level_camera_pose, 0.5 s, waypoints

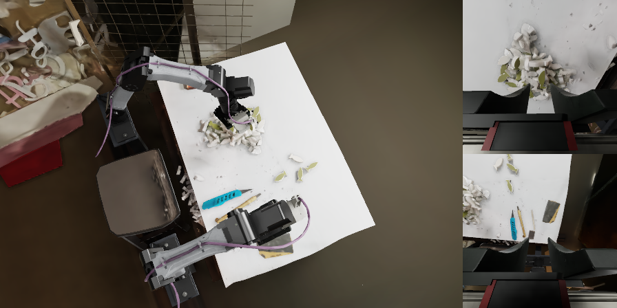R 100 1132 122, 43 88 21, 42 1 -91, 43. L 4 1314 517, 26 88 -40, -83 -1 -56, 45. Camera 1405, 0 96 29, 100 0 0
R525783281543588521542501409043 L501829379526588460417499444045

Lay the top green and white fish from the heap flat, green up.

R525783281543588521542501409044 L501835377524587457416496446045
